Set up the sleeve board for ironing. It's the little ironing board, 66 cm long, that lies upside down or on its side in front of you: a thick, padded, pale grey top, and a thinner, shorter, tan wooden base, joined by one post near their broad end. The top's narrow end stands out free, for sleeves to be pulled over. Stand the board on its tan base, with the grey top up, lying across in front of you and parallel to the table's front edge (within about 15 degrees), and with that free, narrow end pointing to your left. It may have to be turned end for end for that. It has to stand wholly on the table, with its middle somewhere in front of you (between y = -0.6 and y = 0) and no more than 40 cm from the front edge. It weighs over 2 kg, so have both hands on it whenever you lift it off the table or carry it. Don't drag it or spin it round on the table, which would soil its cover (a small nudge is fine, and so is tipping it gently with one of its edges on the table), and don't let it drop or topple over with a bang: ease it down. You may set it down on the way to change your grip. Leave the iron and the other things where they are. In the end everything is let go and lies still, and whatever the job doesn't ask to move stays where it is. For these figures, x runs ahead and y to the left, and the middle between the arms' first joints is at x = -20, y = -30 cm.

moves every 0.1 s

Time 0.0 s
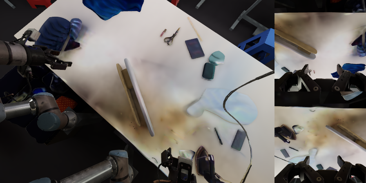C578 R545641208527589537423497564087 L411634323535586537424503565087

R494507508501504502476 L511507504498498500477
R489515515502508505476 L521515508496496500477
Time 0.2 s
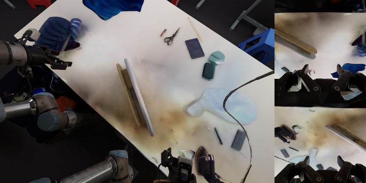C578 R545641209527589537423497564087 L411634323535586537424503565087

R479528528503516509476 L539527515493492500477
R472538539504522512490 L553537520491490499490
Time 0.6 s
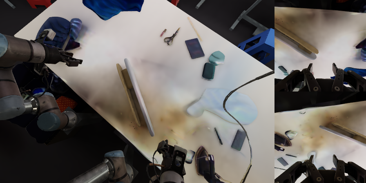C578 R539650217525590536436487576063 L423643327532589534419507558064

R459558557508535520500 L577557528485483499500
R458559557508536520500 L577557528485482499500
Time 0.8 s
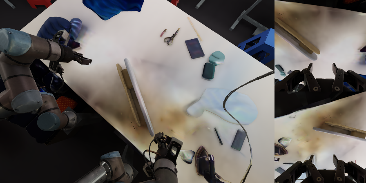C578 R534656224523590536449480584063 L432650331530591530415511551064

R460558555508537521500 L574556527484482499500
R461558553508538521500 L572556526484482499500
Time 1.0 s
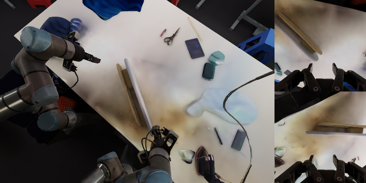C578 R530663231521591536465473590063 L441656334528592526411514544064

R463557551508539522500 L569555524484481499500
R464556549508540522500 L566555524483481499500
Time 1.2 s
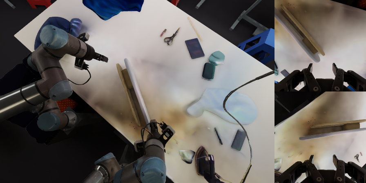C578 R525670237518592536482467593063 L450663337527594522408517536064

R466556547508540523500 L562554522483480499500
R468555546508541523500 L560553521482480499500
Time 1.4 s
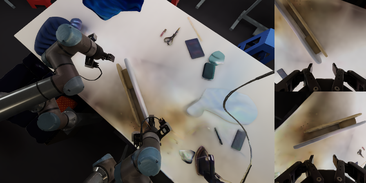C578 R522675242516592536497464593063 L456668339525595519406519529064

R470554543508542524500 L555552519482479499500
R472553541509543525500 L552552518482479499500
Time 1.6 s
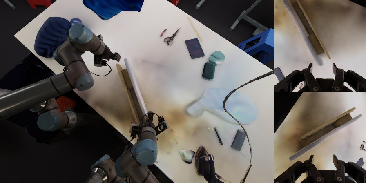C578 R518683249513592537521461590063 L464676342524596512404522517064

R475551537509545525500 L547551516481478499500
R477550535510546526500 L544550514481478498500
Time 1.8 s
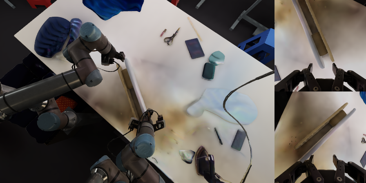C578 R515689253511592539541461582063 L470682343524597507403523507064

R480548531510547526500 L538548511480477498500
R483547528510547527500 L534547509480477498500
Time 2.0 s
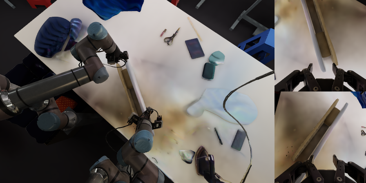C578 R513695257508591541561463570063 L475688345524597501403524496064

R487543523510546526500 L526543506480477499500
R491539518509544525500 L520539504481478499500
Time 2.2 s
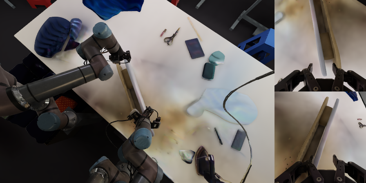C578 R511700260507590543577468555063 L478693345525597495404524484064

R494531512508536521500 L513530502484482499500
R497523508506528517500 L508523501488486499500
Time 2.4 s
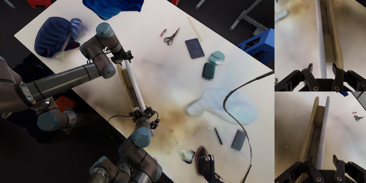C578 R510704262506589545588474541063 L480697346525596490406522475064

R499514504504517510500 L504513500493492499500
R500506501501508505500 L502506500497496500500
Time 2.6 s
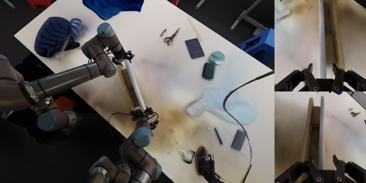C578 R510706263505588547592478532063 L481699346526596488407522470064

R500503500500503502500
hold
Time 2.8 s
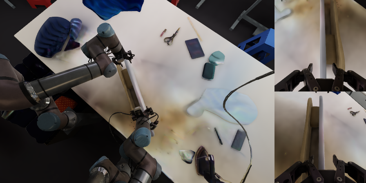C578 R510707263505588547593478531063 L481700346526596488407522469064

hold
hold
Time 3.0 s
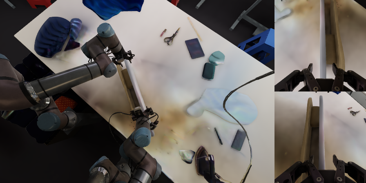C578 R510707263505588547593479531063 L481700346526596488407521469064

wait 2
R501509505 L503510496
R501518510 L505521492
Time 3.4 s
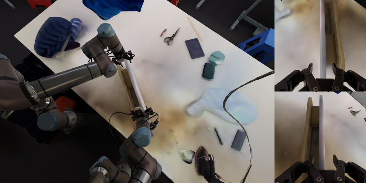C578 R510707263505588546593479531063 L481700346526596488407521469064

R501529516 L508532491
R502537520 L510542491
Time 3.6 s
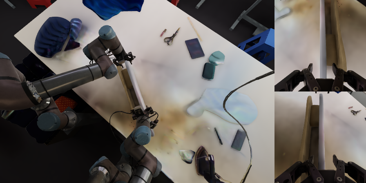C578 R511710265505588546593479531063 L482704344526596488407521469064

R501538520 L510541493
R501536518 L510539494
